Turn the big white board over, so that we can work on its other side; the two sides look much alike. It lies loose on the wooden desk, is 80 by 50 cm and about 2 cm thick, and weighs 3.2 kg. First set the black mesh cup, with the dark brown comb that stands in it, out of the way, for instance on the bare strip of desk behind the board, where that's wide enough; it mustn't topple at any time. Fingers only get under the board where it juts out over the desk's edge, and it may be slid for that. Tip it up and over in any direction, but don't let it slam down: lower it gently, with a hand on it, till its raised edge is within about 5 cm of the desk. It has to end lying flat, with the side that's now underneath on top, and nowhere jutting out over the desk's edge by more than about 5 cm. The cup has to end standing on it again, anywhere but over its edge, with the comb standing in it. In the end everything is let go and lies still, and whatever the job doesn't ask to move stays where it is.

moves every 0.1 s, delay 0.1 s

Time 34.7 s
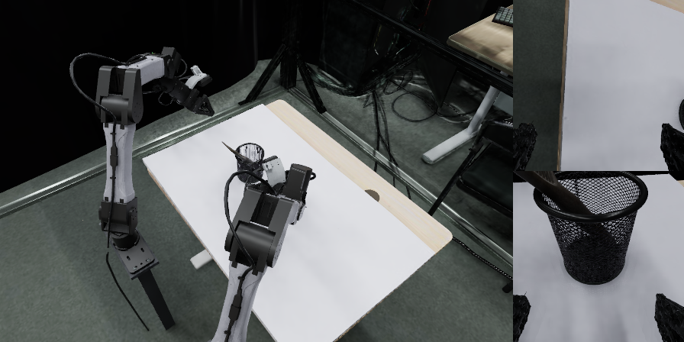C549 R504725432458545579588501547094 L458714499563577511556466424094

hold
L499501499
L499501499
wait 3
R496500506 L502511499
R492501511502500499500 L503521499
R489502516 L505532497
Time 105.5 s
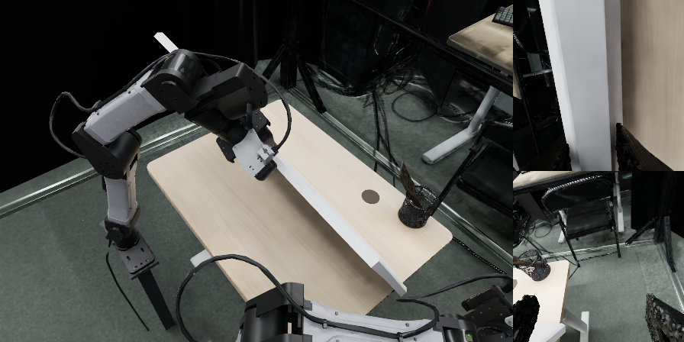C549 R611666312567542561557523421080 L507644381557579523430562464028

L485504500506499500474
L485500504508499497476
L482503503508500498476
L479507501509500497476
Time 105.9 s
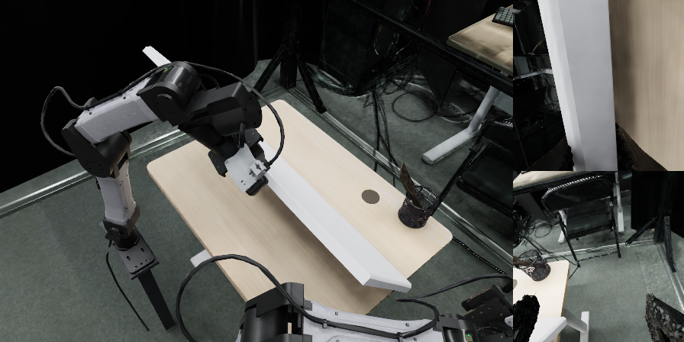C549 R611666312567542561557523421080 L503649377554581521428558463025

L477510500509500497490
L477512500510500496490
L478513501510500496490
L480514502511500495490
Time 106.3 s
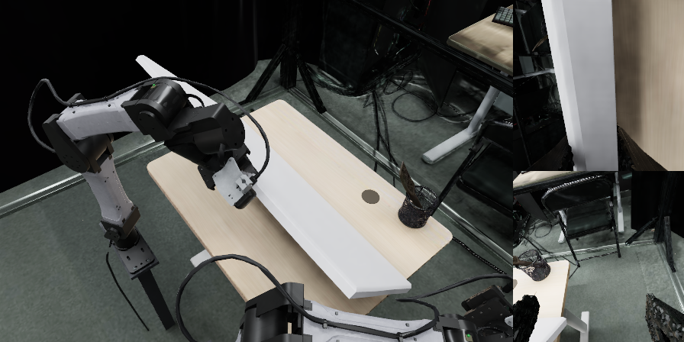C549 R611666312567542561557523421080 L498653373558578523431562463025

L482515504511500495490
L484516505512500495490
L485517505512500495490
L486517506512500495490
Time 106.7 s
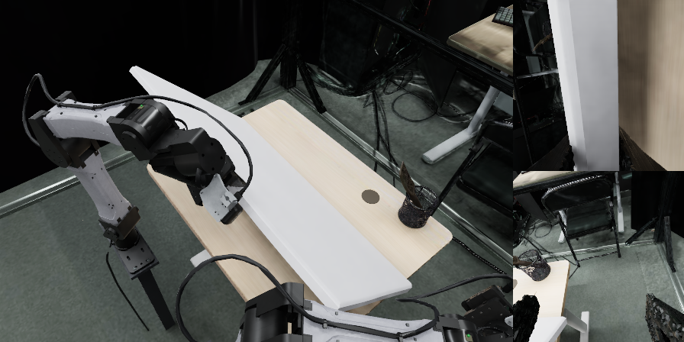C549 R611666312567542561557523421080 L493659370563574525435567464025

L486518506512500495490
L486518506513500495490
L486518506513500495490
L485517507513500495490
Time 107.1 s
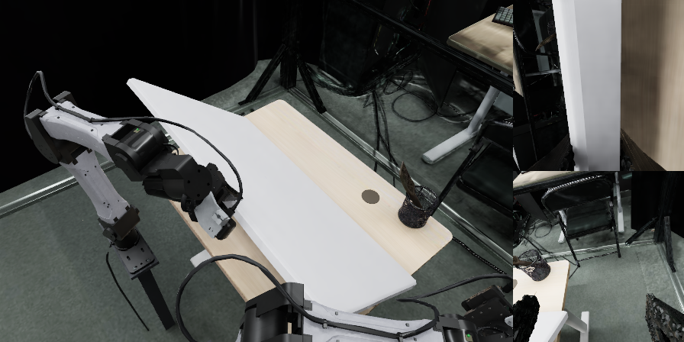C549 R611666312567542561557523421080 L491666368568568528441573466024

L485517508513501495490
L484516508513501495490
L484516509513501495490
L485515509513501495490
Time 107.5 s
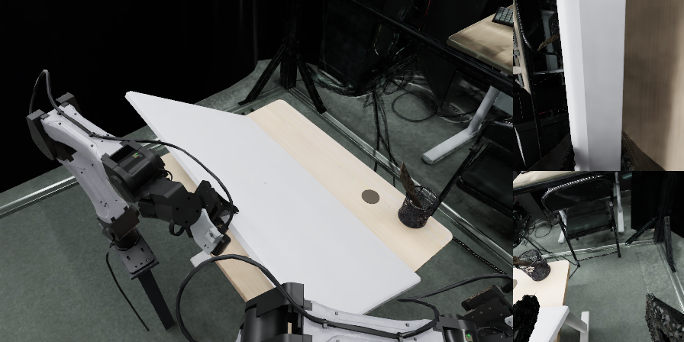C549 R611666312567542561557523421080 L489674365573562531447578468024

L486515510513501495490
L486514510513501496490
L486514510513501496490
L486514510513501496490
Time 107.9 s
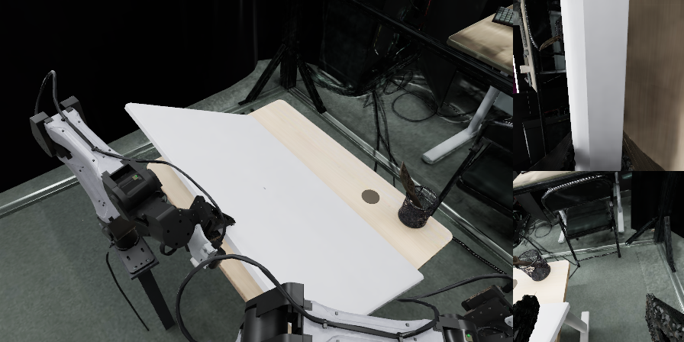C549 R611666312567542561557523421080 L487682364577555533453583470024

L487515511513501496490
L487515511514500496490
L488515511514500496490
L488515511514500496490
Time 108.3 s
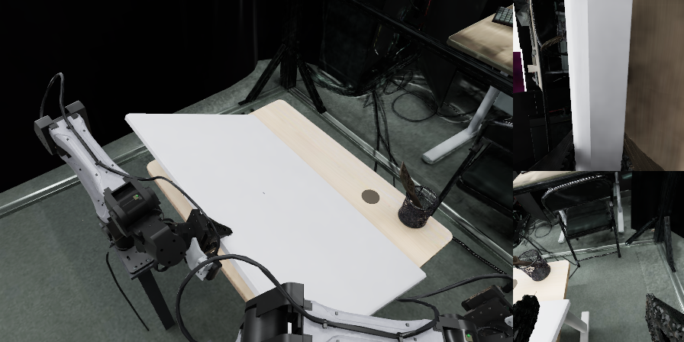C549 R611666312567542561557523421080 L485690363580549534458587472024

L490515511514500496490
L491516511514500496490
L492517511514499495490
L493518510514499495490
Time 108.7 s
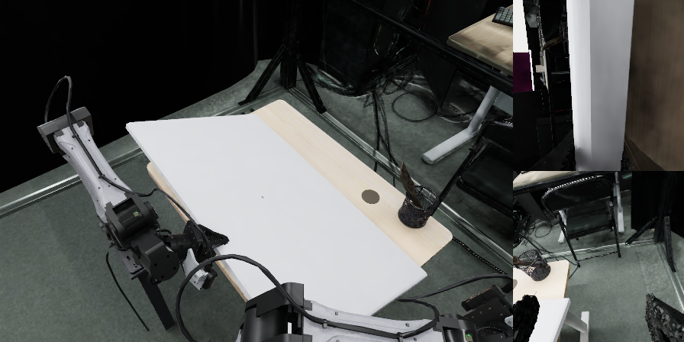C549 R611666312567542561557523421080 L483698362583543535464590476024

L494518509513499495490
L495517509513499495490
L495517509513498494490
L495518508513498494490
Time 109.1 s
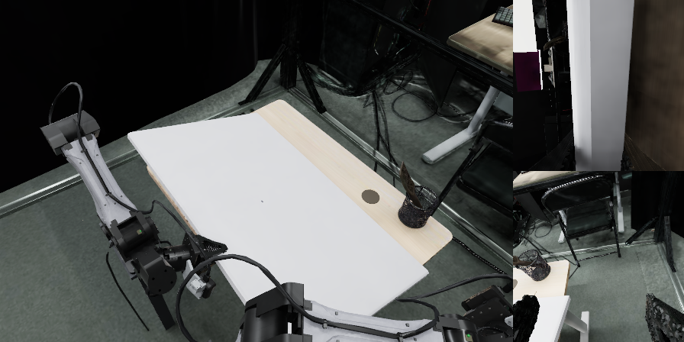C549 R611666312567542561557523421080 L482707362586536537470593480024

L495517508512498493490
L495517508512498493490
L496517508512498493490
L496516507511498493490
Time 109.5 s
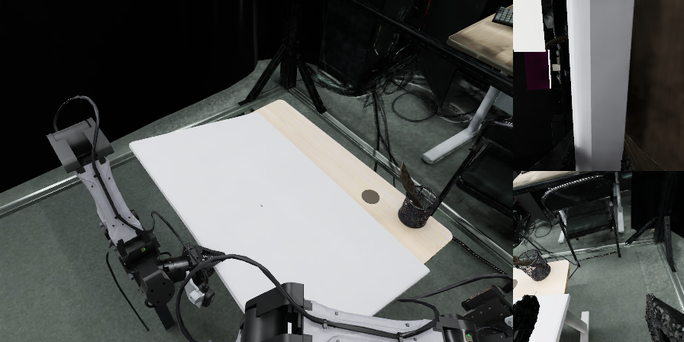C549 R611666312567542561557523421080 L481715362587530538475595484024

L496515507510498493490
L496514507510498493490
L497514507510498493490
L497513506509498494490
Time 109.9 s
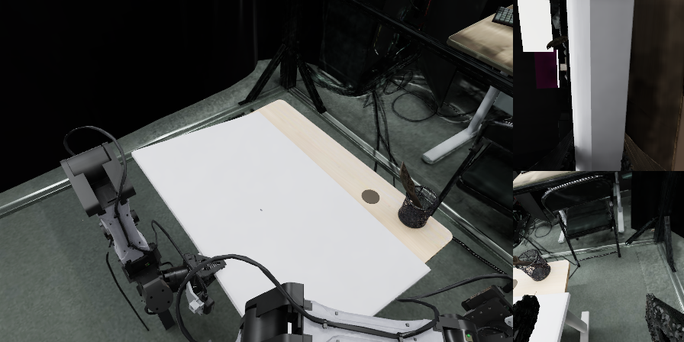C549 R611666312567542561557523421080 L481725362589521540482598489024

L497512506508498494490
L496512506507498496490
L495513506506498497490
L495511505505498499490
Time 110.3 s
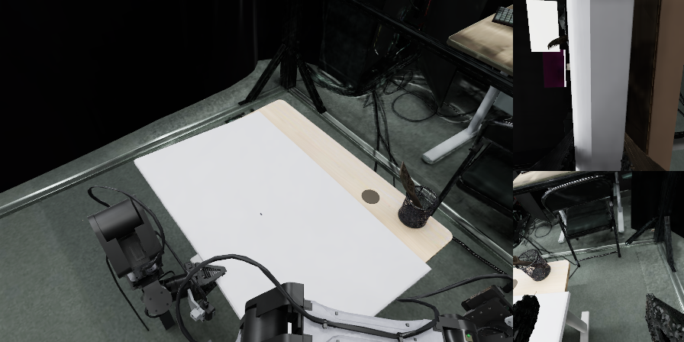C549 R611666312567542561557523421080 L481733362590515541487599492024

L495512505504498500490
L496512506504498500490
L496513506504498500490
L496511506504498501490
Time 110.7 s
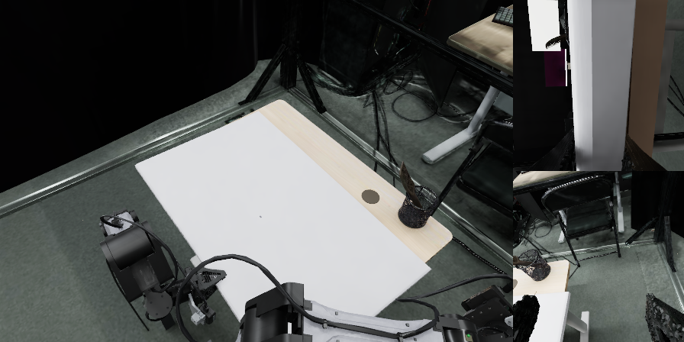C549 R611666312567542561557523421080 L480738362590513541489599493025

L496507505503499500490
L496504505503499500490
L496503505
L496503505503500501490
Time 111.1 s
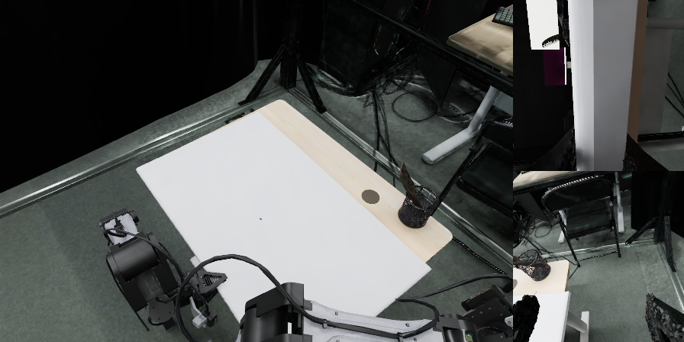C549 R611666312567542561557523421080 L481741361590513542489599493026

L495502507504500501490
L495502507503500501490
L495502506503500501490
L496502505503500501490
L496502505503500501490
L496502505503500501490
L496502505
L496502505
L496502506
L496502506503500501490
L496502506503500501490
L496502506
L496502506503499502538
L496502506503499501538
L496502505503500502531
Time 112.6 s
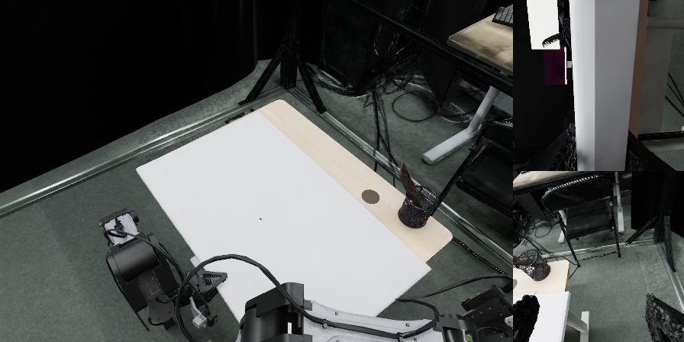C549 R611666312567542561557523421080 L480741362590512543489599493046

L498502502503500502500
hold
L501500498
L502499497
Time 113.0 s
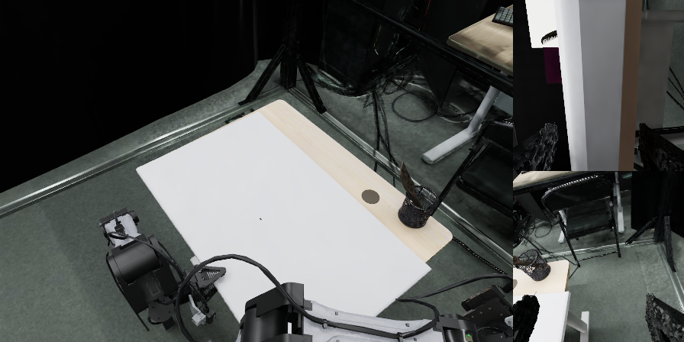C549 R611666312567542561557523421080 L479742364589513544488599496062

L502498497
L502497497
L502497496
L502498497
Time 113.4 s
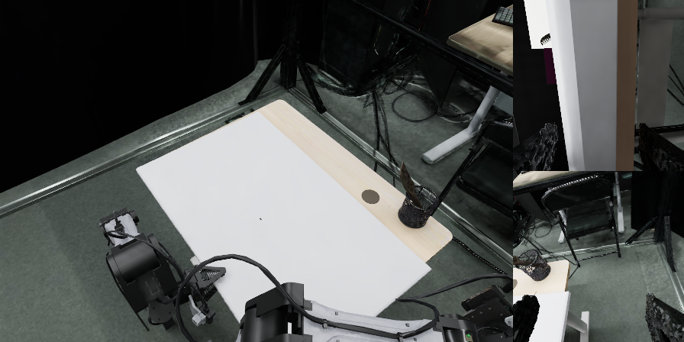C549 R611666312567542561557523421081 L479742364589513544487599497062

L502499498
hold
hold
hold
R498506512500499498514 L494500494
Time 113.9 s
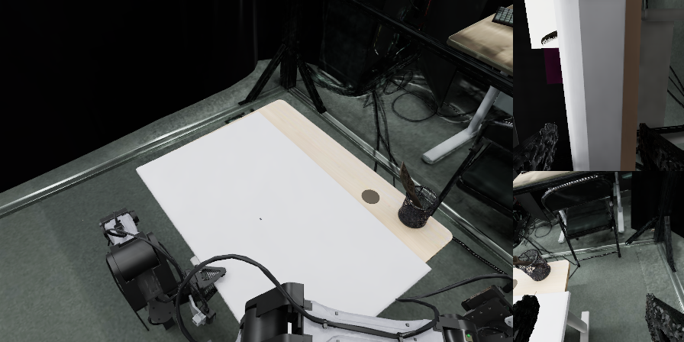C549 R611666312567542561557523421081 L479742364589513544487599497062

R496512524500498497514 L488499489499501500500
R494519544499496494508 L482499486
R494513558499495488500 L477502488501500502500
R494505565499495483500 L472507497506498505500
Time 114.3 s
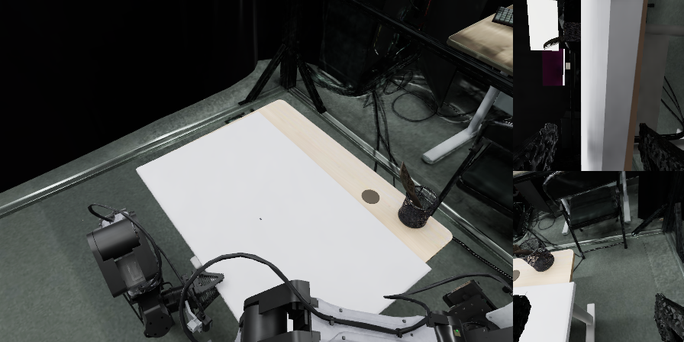C549 R608679320562546564559526424094 L478740357590514541490599489062

R496498565500496480500 L467505500508498506500
R500492563501498478500 L465497497507498504500
R502491563502498477500 L464492496507499504500
R503497563502498478500 L467490501508498504500
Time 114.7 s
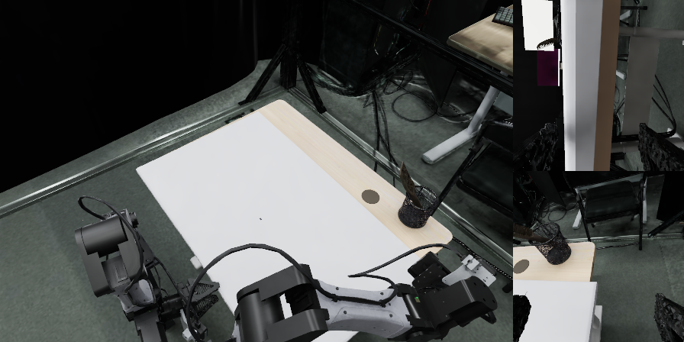C549 R603690343559543568568520429094 L475744353590516540488598487062

R504506563502498481500 L471490509510497504500
R504515563502499483500 L476489515511497504500
R503517563502499484500 L483489518511496504500
R502513562503499484500 L488491520511496504500
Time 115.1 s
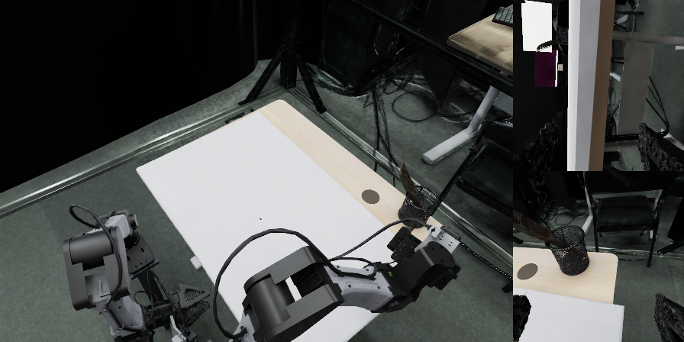C549 R600699365558537572575511434094 L470743349590517539488598485062

R502510560504499484500 L492496519511497504500
R505501547505500485500 L494499515510498504500
R509490538505501486500 L495501512509498504500
R514475522506503486500 L495502511509499504500
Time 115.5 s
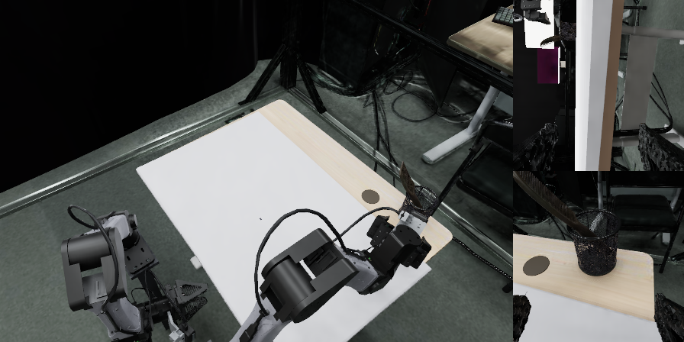C549 R596713383555536575579505439094 L468741351590517541488598486062

R516467513507503487500 L496501510509499503500
R514469507506503489500 L497500507507499502500
R512474506505502491500 L498499504505500502500
R510477506504502492500
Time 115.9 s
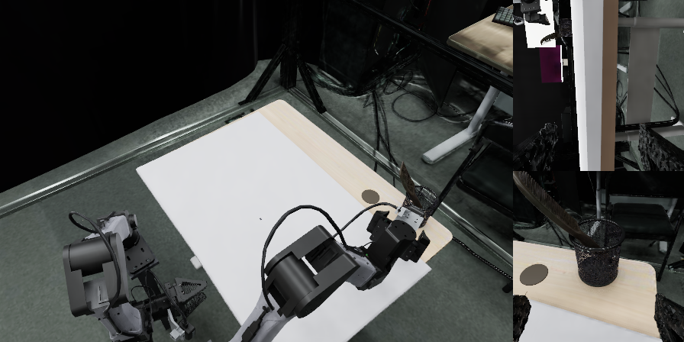C549 R597712386558532575579502438094 L468742354589516544486599493062

R510477506504501493500
R508480505504501494500
R504488504503500496500
R501496502
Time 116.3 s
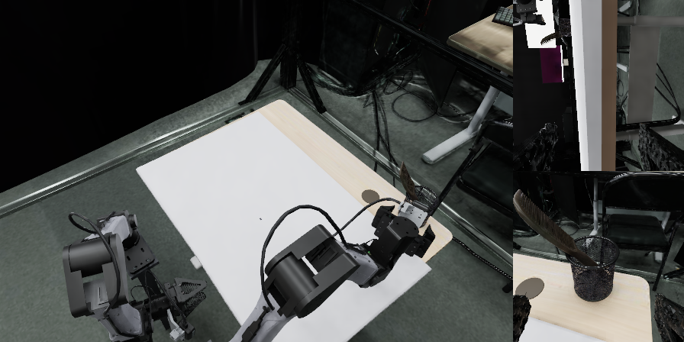C549 R600706387561526575578500437094 L467742354589516544485599494062

hold
R499502501
R499502500
hold
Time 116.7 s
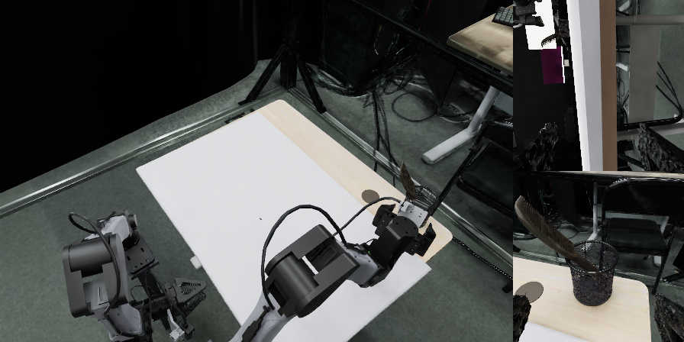C549 R600706387561525575578499437094 L467742354589516544484599495062

L500499498
L500499498
hold
hold
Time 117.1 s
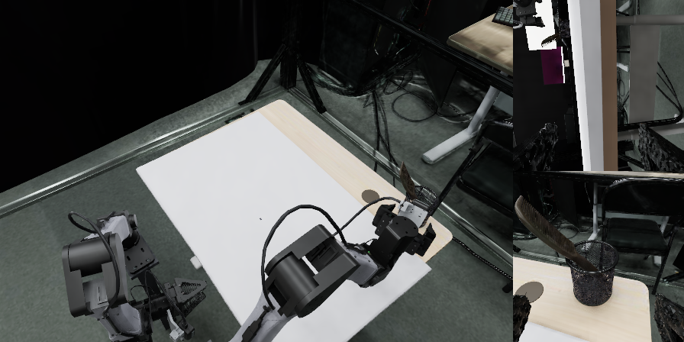C549 R600706387561525575578499437094 L467741354589516543484599495062

hold
hold
L500498505499500499460
L499496510499500499460
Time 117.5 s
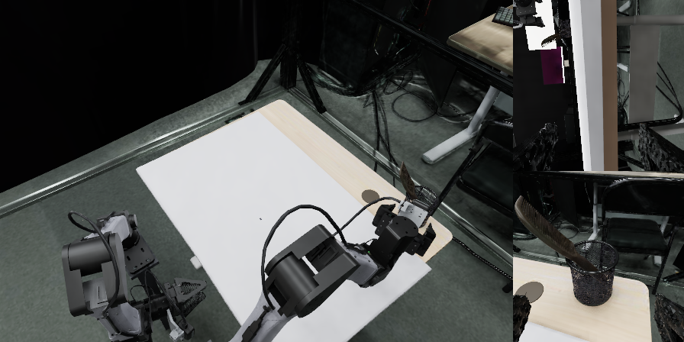C549 R600706387561525575578500437094 L467741354589516543484599495054

L498495513498500499460
L499495514498500499477
L501498508498500499489
L502500502
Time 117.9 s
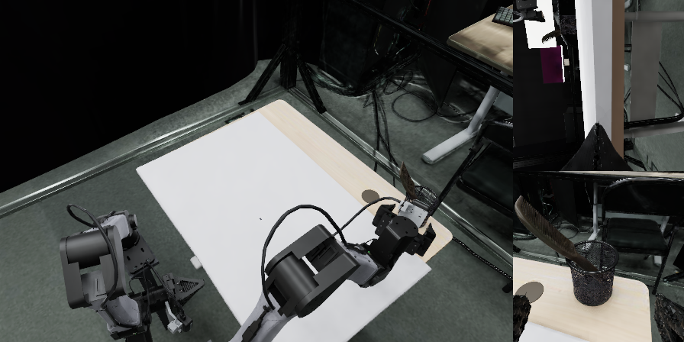C549 R600706387561525575578500437094 L466739358589516543484599495000

L504501499
L505501499
L507500501
L509500502
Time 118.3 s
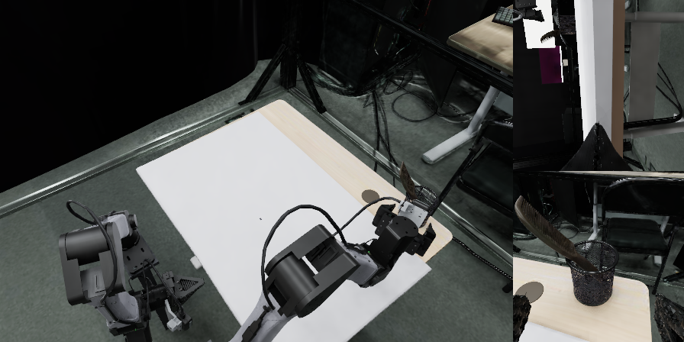C549 R600706387561525575578500437094 L466740359589517542484598493000

L512499505
L514499504
L516497502501501497500
L517496499500501496500
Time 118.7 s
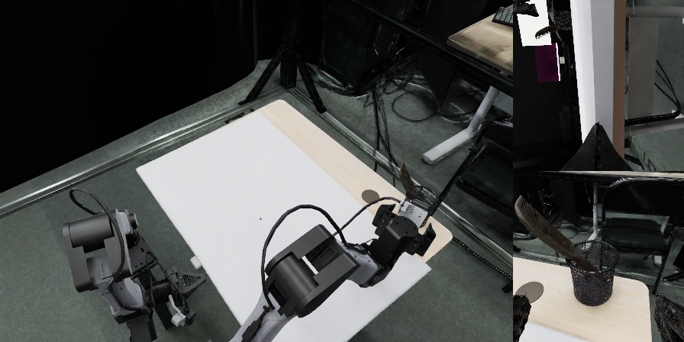C549 R600706387561525575578500437094 L467740363588520544481598493000

L517495498500501495500
L519493501500500495500
L520492503500498494500
L500500500500500500500
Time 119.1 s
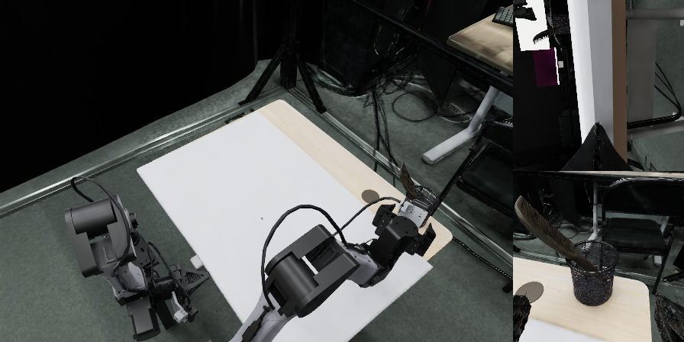C549 R600706387561525575578500437094 L469740363589521541479598494000

L500500500500500500500
L498499502
L500499502
hold
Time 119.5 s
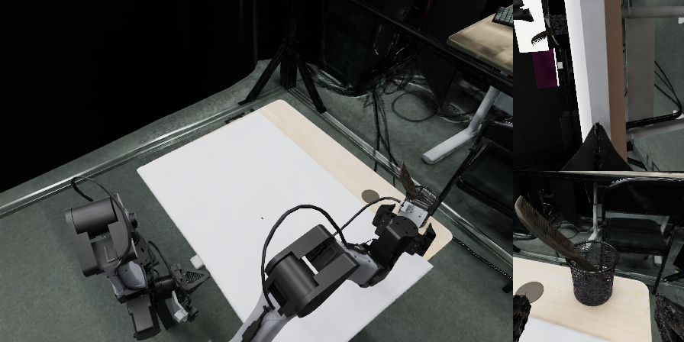C549 R600706387561525575578500437094 L469741364588522541478597496000

L501499499
L502499499
L502499499
L505498500
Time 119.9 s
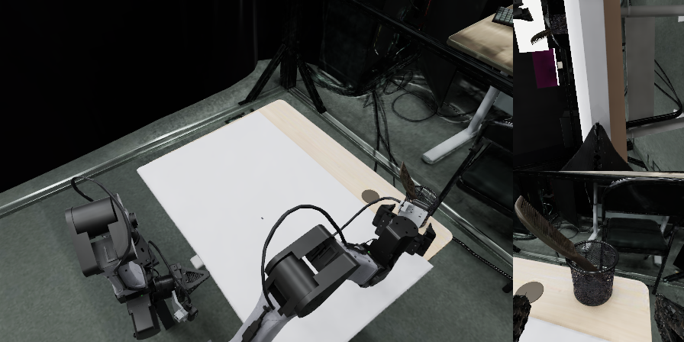C549 R600706387561525575578500437094 L469741364588522541478597496000

L507497501499499497500
L512495503499499496500
L516493505499498495500
L521491508499497493500
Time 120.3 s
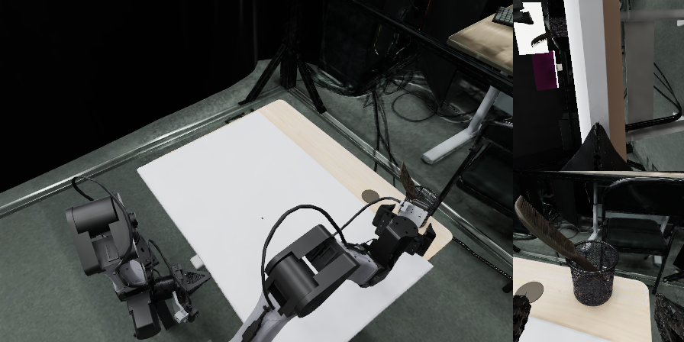C549 R600706387561525575578500437094 L470741364589522540478597495000

L525489510499495492500
L526489512500494492500
L526488514500494493500
L524487517499492494500
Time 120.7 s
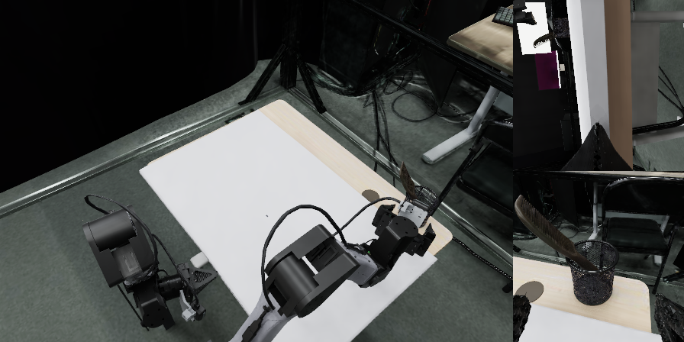C549 R600706387561525575578500437094 L474741365589520540481598495000

L500500500500500500500
L500500500500500500500
L496500499
L499499502
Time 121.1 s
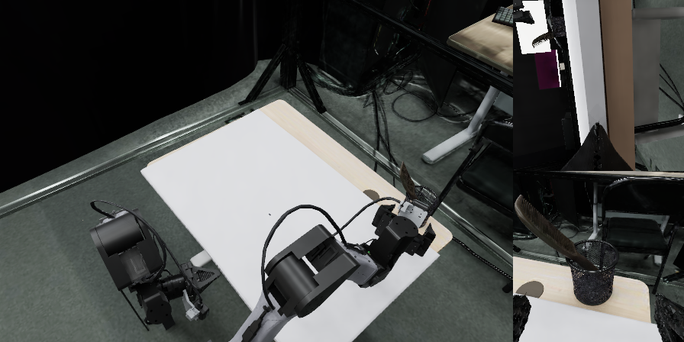C549 R600706387561525575578500437094 L476741365589520541479598497000

L500499502
L500498501
L501497500
R501504503 L493490494496498497500
R503509505 L486482488494496495500
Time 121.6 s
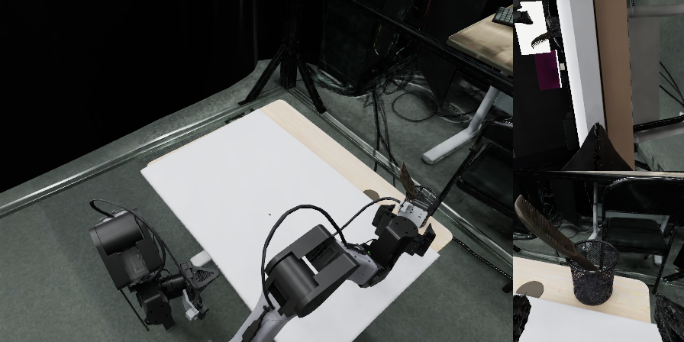C549 R600706387561525575578500437094 L475742366589521542478598498000

R504512507 L490462493493497498500
R505510509 L493448510497497503500
R507504511 L499438531498500509500
R508498514502500496500 L507441539496504514500
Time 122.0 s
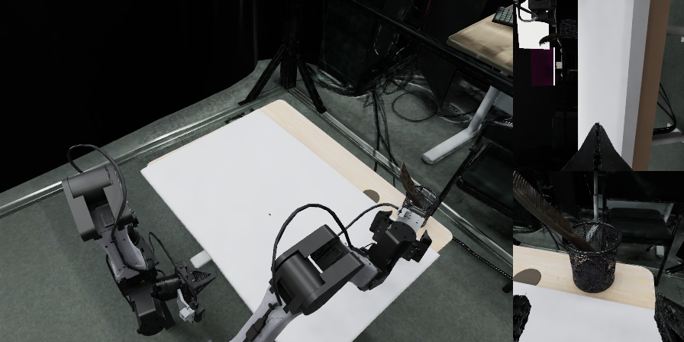C549 R600714387560529575578501437094 L475728361589523539484597481000

R510496516503500495500 L514453540498508519500
R510496516503500495500 L518458529498514522500
R510498516503501495500 L513465527497514522500
R510499515503501496500 L508468528494512520500
